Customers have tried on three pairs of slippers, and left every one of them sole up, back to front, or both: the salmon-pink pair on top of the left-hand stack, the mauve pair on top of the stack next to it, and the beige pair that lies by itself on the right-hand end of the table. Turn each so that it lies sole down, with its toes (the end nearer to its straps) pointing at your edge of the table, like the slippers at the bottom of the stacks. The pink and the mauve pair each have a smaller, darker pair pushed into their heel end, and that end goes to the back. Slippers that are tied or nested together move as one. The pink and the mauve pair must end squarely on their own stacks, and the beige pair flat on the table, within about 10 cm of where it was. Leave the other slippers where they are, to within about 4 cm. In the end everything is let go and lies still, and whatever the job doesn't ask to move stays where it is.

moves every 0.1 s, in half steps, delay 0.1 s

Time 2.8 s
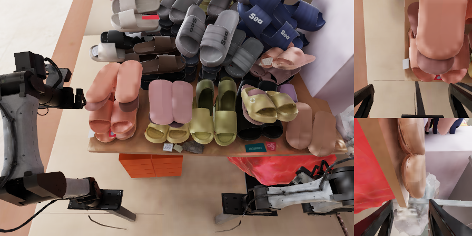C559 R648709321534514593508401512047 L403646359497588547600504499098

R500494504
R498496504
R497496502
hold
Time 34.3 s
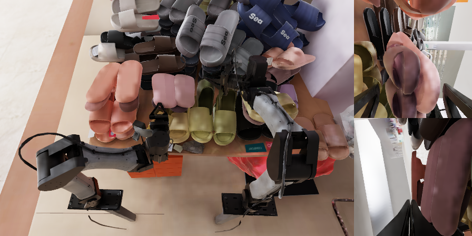C559 R526648390411517542510598482003 L481665362496508600501400508083

R444530542517526425500 L492540493496498509509
R445546544507522424500 L489544493496498509505
R452560544500522424500 L490546478494502510500
R458562547498520425500 L489548465495506512500
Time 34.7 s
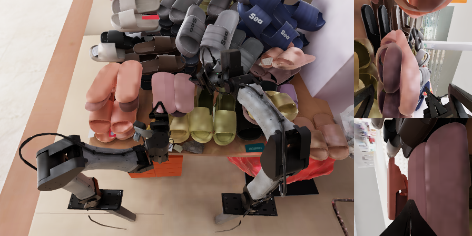C559 R511654392429551548547586479000 L483664360498506600498400506097

R471552549503518433500 L484548437495510512500
R480546553507516440500 L479542420496514509500
R494536545509514451500 L474544408496516509500
R499528538507512461500 L469554407496514509500
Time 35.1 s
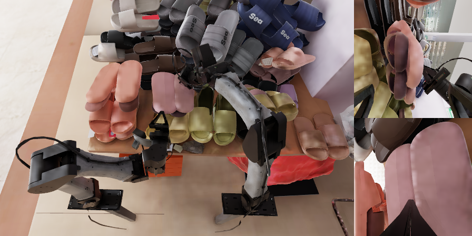C559 R502663396452573548571565473000 L484665349509507599500400507098

R505514525507510475500 L468568417497512511500
R507506519508508486500 L465574428498510508500
R509502511505504493500 L462572450499504510500
R504504507503502494500 L464564466500500507500
